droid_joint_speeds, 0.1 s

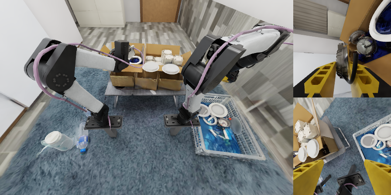R joints -65 71 73 -81 -31 -26, 169 -389 470, 54 8 -84, -48 -79 -38, 94. L joints -29 78 40 22 -49 64, 386 162 467, 91 36 -19, -8 -29 -95, 25. Camera -248 -3 799, 61 -3 -79, -3 -100 2

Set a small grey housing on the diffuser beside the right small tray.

[0.46, -0.51, -0.09, 0.04, 0.09, 0.65, 0.00, -0.02, -0.23, -0.33, 0.41, 0.35, 0.39, 1.00]
